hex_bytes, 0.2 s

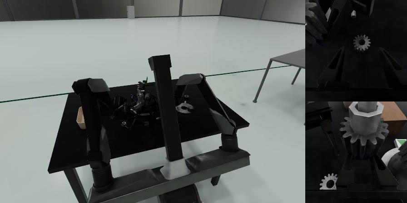R -84 603 846, -95 31 -2, -3 -2 100, 22. L -72 617 772, 70 57 43, 52 0 -85, 59. Camera 680, 0 53 85, 100 0 0

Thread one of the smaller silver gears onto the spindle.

800800800800800800FFF8058178498208097E95E1
